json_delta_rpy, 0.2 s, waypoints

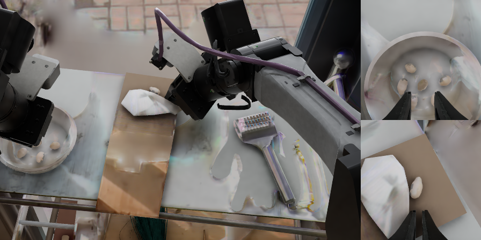R 514 -57 25, 34 52 -78, 82 -57 -2, 6. L 429 167 57, 32 -12 -94, -36 -93 -1, 21. Camera -6 2 714, 56 -8 -82, -5 -100 6

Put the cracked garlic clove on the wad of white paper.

{"right": {"position": {"x": 4.6, "y": 2.1, "z": 0.2}, "rotation": {"roll": -0.1, "pitch": -0.3, "yaw": -0.5}, "grip": 0.05}, "left": {"position": {"x": -0.1, "y": 0.0, "z": -0.2}, "grip": 0.25}}
